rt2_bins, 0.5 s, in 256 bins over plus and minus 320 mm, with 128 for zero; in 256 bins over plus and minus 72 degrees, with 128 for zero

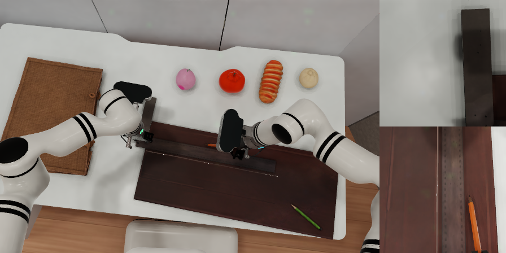R 354 -122 77, 2 20 -98, 100 -8 0, 7. L 358 158 23, 1 0 -100, -8 -100 -1, 32. Camera 177 -14 971, 24 3 -97, 11 -99 0

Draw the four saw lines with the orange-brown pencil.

0 132 177 126 128 129 128 255 128 128 128 128 128 128 255
